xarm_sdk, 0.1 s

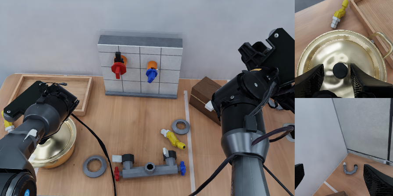R 287 -301 314, 70 -62 -36, -72 -62 -32, 92. L 231 265 108, 22 49 -85, 90 -43 -2, 42. Camera -133 -41 702, 64 4 -77, 6 -100 0
right.set_servo_cartesian([287.4, -301.3, 314.3, -138.8, -61.1, -86.5])
right.set_gripper_position(850)
left.set_servo_cartesian([231.0, 264.6, 107.9, -179.0, -32.1, 64.1])
left.set_gripper_position(392)

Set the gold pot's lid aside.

right.set_servo_cartesian([287.4, -301.3, 314.3, -138.9, -61.0, -86.4])
left.set_servo_cartesian([234.4, 266.7, 91.3, -179.7, -31.6, 63.4])
left.set_gripper_position(393)
